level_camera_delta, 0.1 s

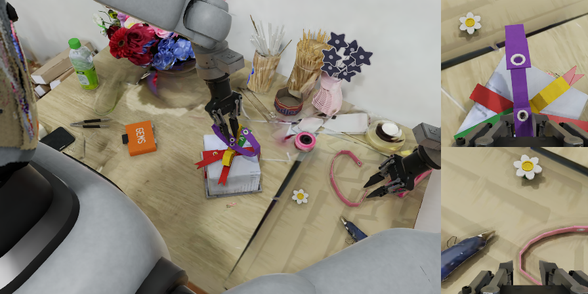R 379 768 423, -44 90 1, 4 1 100, 28. L 29 683 530, 21 94 -28, -80 0 -60, 20. Camera 848, 0 81 59, 100 0 0

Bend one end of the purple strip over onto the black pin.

R500500500500500500501 L499504500500500500488
